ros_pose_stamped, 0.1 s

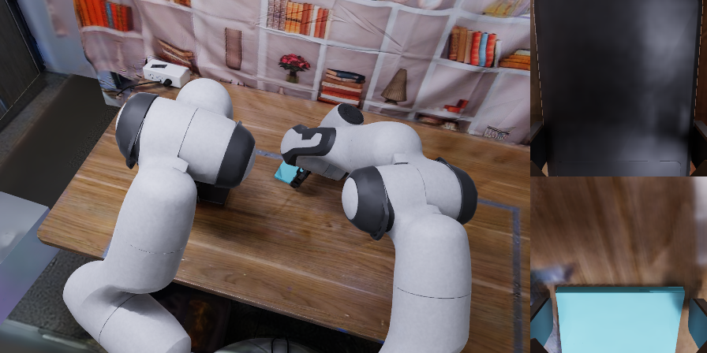R 638 80 15, 7 33 -94, -98 21 0, 83. L 511 343 9, 0 0 -100, -100 -3 0, 83. Camera -228 -53 1157, 58 16 -80, 28 -96 1
right_pose: {position: {x: 0.6379, y: 0.0795, z: 0.0149}, orientation: {x: -0.618, y: 0.767, z: 0.109, w: 0.134}}
right_gripper: {position: 0.0830}
left_pose: {position: {x: 0.5110, y: 0.3425, z: 0.0090}, orientation: {x: -0.717, y: 0.697, z: 0.001, w: 0.001}}
left_gripper: {position: 0.0835}

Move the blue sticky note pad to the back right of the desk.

right_pose: {position: {x: 0.6379, y: 0.0796, z: 0.0149}, orientation: {x: -0.618, y: 0.767, z: 0.108, w: 0.133}}
right_gripper: {position: 0.0420}
left_pose: {position: {x: 0.5103, y: 0.3416, z: 0.0101}, orientation: {x: -0.717, y: 0.697, z: -0.001, w: -0.001}}
left_gripper: {position: 0.0434}
